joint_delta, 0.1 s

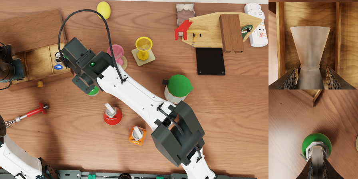R joints 49 123 109 -52 -2 -5, 335 143 130, 23 33 -92, 81 -59 -1, 11. L joints 26 113 71 -26 5 9, 391 439 29, 35 10 -93, 30 -95 1, 39. Camera 47 -26 869, 32 1 -95, 3 -100 0

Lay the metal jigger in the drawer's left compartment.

R501500497506504500523 L488433519459491490499
